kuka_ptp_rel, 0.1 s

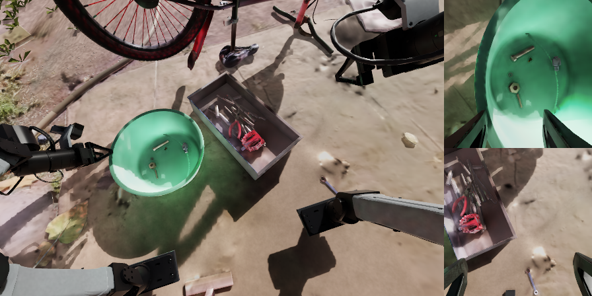R joints -12 76 99 -85 -6 -11, 271 -351 420, 48 1 -88, 1 -100 0, 98. L joints 20 108 80 -51 32 24, 395 357 202, 33 -45 -83, -20 -89 41, 52. Camera 84 -10 687, 38 -4 -92, -29 -95 -7

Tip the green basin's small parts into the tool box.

L: PTP_REL {A1 0.93, A2 0.67, A3 0.85, A4 -0.79, A5 0.10, A6 0.48}
L: GRIP(52.2)
